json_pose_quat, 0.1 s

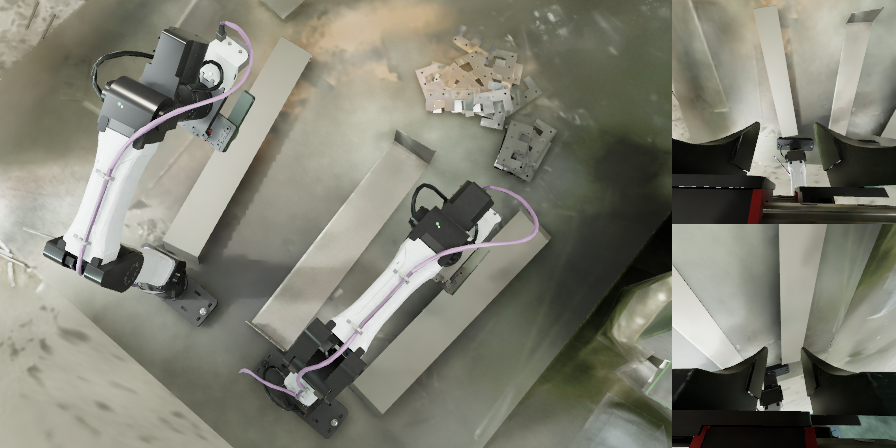R 327 -237 175, 14 -27 -95, -10 -96 26, 52. L 274 220 325, 50 2 -87, 1 -100 -2, 87. Camera 98 -190 1333, 16 13 -98, 63 -78 0
{"right": {"position": [0.327, -0.237, 0.175], "rotation": [0.134, 0.987, -0.039, 0.075], "gripper": 0.052}, "left": {"position": [0.274, 0.220, 0.325], "rotation": [0.011, -0.966, -0.004, -0.259], "gripper": 0.087}}

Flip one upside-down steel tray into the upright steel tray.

{"right": {"position": [0.328, -0.248, 0.130], "rotation": [0.209, 0.976, -0.054, 0.027]}}
